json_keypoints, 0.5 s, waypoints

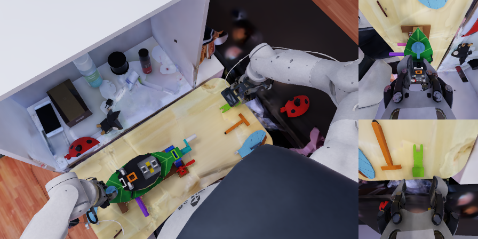R 361 -414 40, 0 23 -97, 100 -5 -1, 61. L 314 196 169, 1 -17 -98, 100 -3 1, 23. Camera 131 39 1150, 25 -17 -95, -57 -82 0
{"right": {"points": [360.8, -441.1, 156.7, 320.5, -411.5, 40.3, 401.6, -415.5, 39.5]}, "left": {"points": [313.4, 217.4, 287.3, 335.7, 195.6, 169.5, 292.6, 197.1, 168.9]}}

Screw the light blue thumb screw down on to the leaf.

{"right": {"points": [361.0, -440.8, 156.8, 320.2, -411.1, 40.5, 402.1, -415.1, 39.6]}, "left": {"points": [314.1, 195.9, 285.6, 337.4, 191.6, 165.7, 291.9, 194.0, 165.5]}}
